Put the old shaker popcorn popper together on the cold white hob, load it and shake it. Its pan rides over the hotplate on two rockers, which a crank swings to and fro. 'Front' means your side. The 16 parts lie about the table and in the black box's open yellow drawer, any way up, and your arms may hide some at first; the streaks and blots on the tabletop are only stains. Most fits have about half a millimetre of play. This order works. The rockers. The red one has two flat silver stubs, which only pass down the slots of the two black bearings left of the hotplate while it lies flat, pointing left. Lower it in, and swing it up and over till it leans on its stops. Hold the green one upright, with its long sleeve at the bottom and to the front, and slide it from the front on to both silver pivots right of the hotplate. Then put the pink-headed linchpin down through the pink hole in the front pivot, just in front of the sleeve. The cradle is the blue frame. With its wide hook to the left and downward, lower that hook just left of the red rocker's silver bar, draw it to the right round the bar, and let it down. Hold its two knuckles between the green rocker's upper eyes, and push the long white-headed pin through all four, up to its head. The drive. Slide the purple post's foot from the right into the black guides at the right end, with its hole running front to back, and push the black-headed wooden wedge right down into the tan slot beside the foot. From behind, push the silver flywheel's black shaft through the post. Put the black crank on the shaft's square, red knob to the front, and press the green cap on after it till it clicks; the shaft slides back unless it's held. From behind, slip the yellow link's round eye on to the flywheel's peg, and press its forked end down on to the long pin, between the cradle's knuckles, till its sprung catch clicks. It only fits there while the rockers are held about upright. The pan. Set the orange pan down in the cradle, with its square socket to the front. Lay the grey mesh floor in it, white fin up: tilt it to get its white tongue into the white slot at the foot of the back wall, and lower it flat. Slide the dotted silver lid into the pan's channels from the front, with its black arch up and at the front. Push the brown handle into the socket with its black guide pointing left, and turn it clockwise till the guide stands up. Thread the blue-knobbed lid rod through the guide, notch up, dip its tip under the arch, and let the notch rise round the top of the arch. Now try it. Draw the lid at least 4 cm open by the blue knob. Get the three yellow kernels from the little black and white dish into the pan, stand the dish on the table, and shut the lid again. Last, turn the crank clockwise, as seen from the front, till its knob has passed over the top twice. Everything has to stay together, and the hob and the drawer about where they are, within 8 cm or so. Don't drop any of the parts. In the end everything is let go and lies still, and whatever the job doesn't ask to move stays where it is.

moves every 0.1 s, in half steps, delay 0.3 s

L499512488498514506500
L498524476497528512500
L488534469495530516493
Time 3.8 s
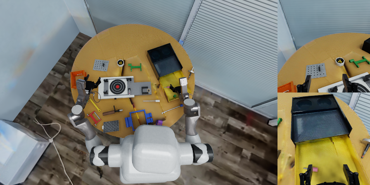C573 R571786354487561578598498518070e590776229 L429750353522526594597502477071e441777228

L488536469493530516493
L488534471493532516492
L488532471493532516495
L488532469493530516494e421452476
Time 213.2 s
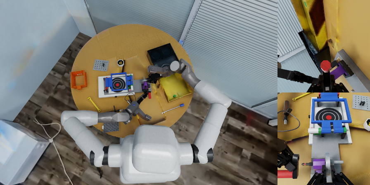C573 R516781358431572494491499600010e609714299 L519786338554541573448585491016e407731279

L512508501506500500490
L508504503
L504500502
L502496502
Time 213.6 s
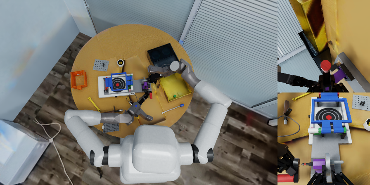C573 R516781358431572494491499600010e609714299 L521788339553538576448585494016e410733280

L502496502
L502496502
L502496502
L502496502
L502496502
L502496502
L502496502
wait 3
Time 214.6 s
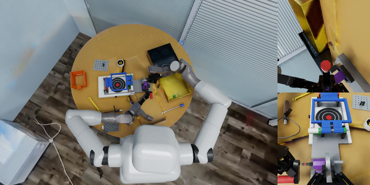C573 R516781358431572494491499600010e609714299 L521788339553538576448585495016e411734281

hold
L500500504502498498490
L499500510506498496490
L499502510
L497502508
L499500510
L499500512
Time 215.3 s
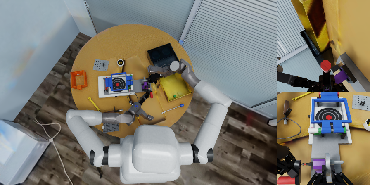C573 R516781358431572494491499600010e609714299 L522788340553535577449586497016e411735281

L497500514
L497500516
L497500518
L497500518
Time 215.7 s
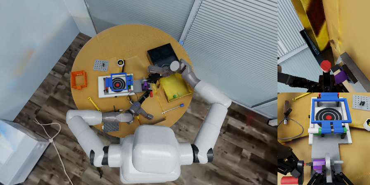C573 R516781358431572494491499600010e609714299 L522788342554534577449586497016e411735281

L497500510
L497502510
L499502512
L497502510
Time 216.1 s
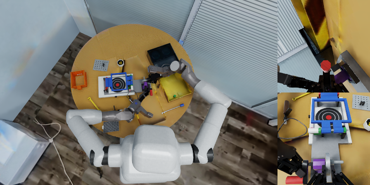C573 R516781358431572494491499600010e609714299 L521788345554534577449586497016e411735281

L497500512
L495502516
L495502514
L495502508
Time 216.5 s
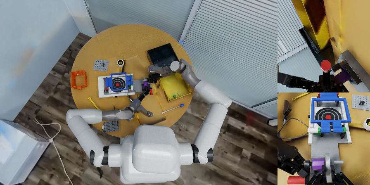C573 R516781358431572495491499600010e609714299 L521788346554534577449586497015e412735281

hold
hold
hold
L498502502500500500514
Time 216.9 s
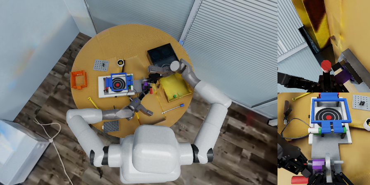C573 R516781358431572494491499600010e609714299 L521788348554534577449586497016e412735281

L498502502500500500509
L498502500500500500507
hold
hold
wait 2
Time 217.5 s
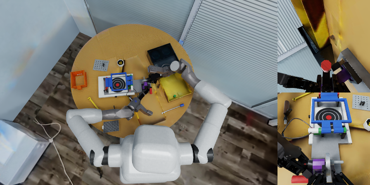C573 R516781358431572494491499600010e609714299 L521788348553534577449586497024e412734281

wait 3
R500500500500498498514
R500500500500498498509
R502500502500500500507
R504502502
R504502502
R504502502
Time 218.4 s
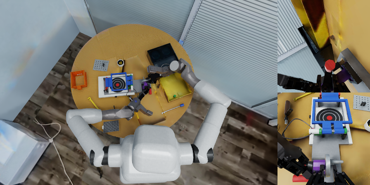C573 R516780358431572494490499599019e609713299 L521788348554534577449586497024e412735281

R504502502
R504502502
R504502502
R504502502
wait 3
R502486500
R502470500
R500454500
R498448500
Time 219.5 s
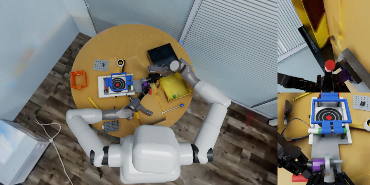C573 R516780358431572494490499600019e609714299 L521788348554534577449586497024e412735281

R498466500
R498486500
hold
hold
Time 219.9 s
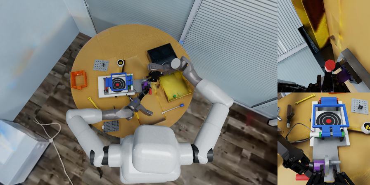C573 R516773358431572494491499600019e610710299 L521788348554534577449586497024e412735281

R519508491504486494500 L493494489
R539518483509470491500 L484490477
R549522485511466491504 L476486468
R547522485511466491500 L472484464
R547522485511466491506 L483490479
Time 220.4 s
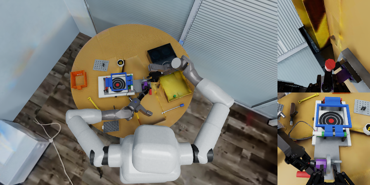C573 R519773356433573490483498598019e610709299 L520787347554534577450586497024e411734280

R547522485511466489500 L492498493
R547522485511466489505
R545522485509464491500
R547522485509464491500e487476507
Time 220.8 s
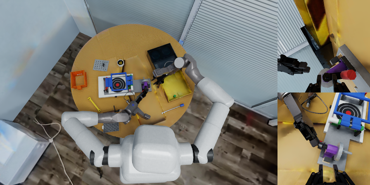C573 R529777353442579480458492591024e609708299 L517785341554534577450586497024e406732277

R547522485511466491500e490470505
R551520486513466489505
R549522485511466489505
R547522481509464489506
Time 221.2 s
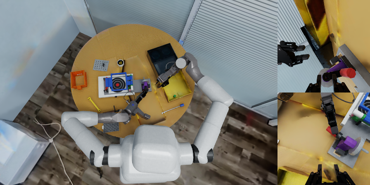C573 R537781349452583472438490578027e608707300 L516785341554534577450586497024e406732277

R549522483509464489500e494474502
R547520483511464491505e494466502
R547520483511464489500
R547520481511464489500
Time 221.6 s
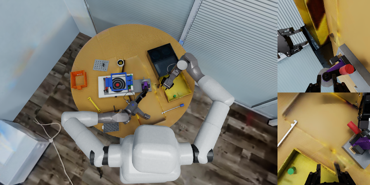C573 R547786346466589469420490559032e607704300 L516785341554534577450586497024e406732277

R547520481511466491500
R543518483509468493500e502474496
R535514484506474494500e498472498
R533510488507478492500
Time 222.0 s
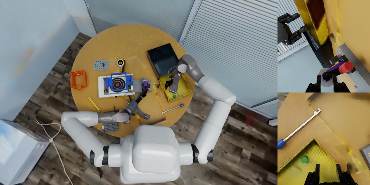C573 R557790343481593469407493535037e607700300 L516785341554534577450586497024e406732277

R517506493502488496500
R512506495502490498500
R514506495504488496500
R513506491502488498500
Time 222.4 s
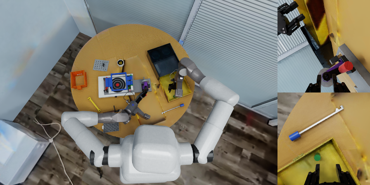C573 R565794340492596472401496516037e609696299 L516785341554534577450586497024e406732277

R511506493502490498500
R510506495502490498500e500494498
R509506493502490498500e500494498
R512504497502490496500
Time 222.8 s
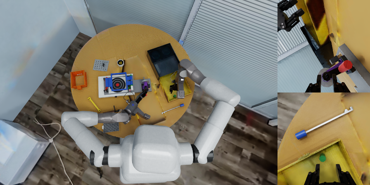C573 R568795339496596473400498509037e610696298 L516785341554534577450586497024e406732277

R504502496
hold
hold
hold
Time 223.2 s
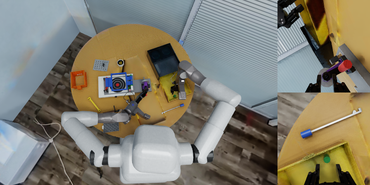C573 R571796338500597475400500502037e610695298 L516785341554534577450586497024e406732277

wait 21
R502514498500514502500
R502526496502528504500
R505534492500526504494
R505530490500518502494
R503524492500512500495
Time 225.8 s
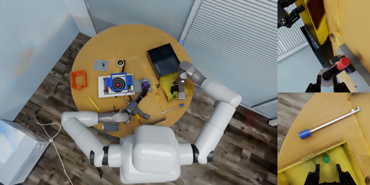C573 R571797338497597476400499508037e611696298 L516785341554534577450586497024e406732277

R503520492498506500495
R501518492
R502518494500502500500
R500514496e506516496
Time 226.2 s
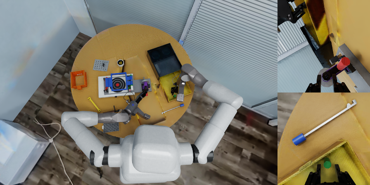C573 R571802337493597477402497520031e614699296 L516785341554534577450586497024e406732277

R500512494498502500495
R498514494498502500495
R502510498500500500474
R500506500500500500477
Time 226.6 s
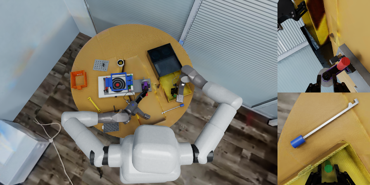C573 R571805336492597477402497521028e615700296 L516785341554534577450586497024e406732277

R500502500500500500484
R500502498500500500484
R500502498500500500484
hold
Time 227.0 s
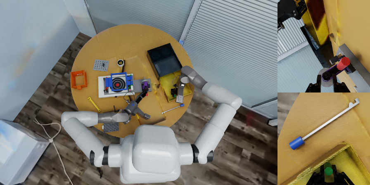C573 R571806336492597477402497521017e615702296 L516785341554534577450586497024e406732277

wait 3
R498482498500502500490 L504498478489504511508
R496464500502504502490 L507496456479510521508
R488452505507508509490 L513484457476514522514
R482450505511512513490 L508486470476512524510
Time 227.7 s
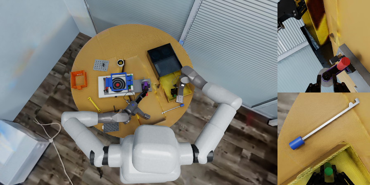C573 R571806336492597477402497521017e615702296 L516785341554534577450586497024e406732277

R472452504515516519490 L507482486478512525515
R468456504518520523490 L508478497480514525510
R468464502518520523490 L503476512482514525515
R466468502518520523490 L500474524484514527510
